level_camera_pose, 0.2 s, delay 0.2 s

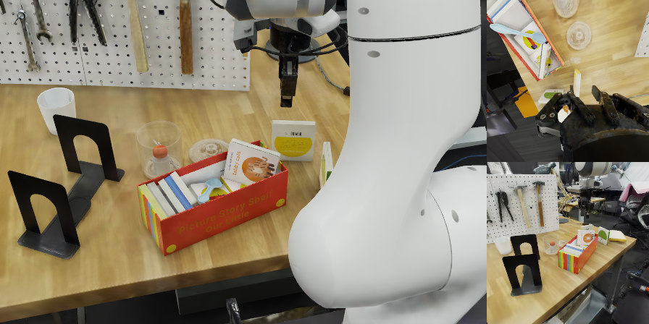R 85 700 989, -2 100 0, 3 0 100, 50. Camera 869, 0 66 75, 100 0 0
R521675497498600500503500600050

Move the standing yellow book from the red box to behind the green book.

R521676497500600500504500600050
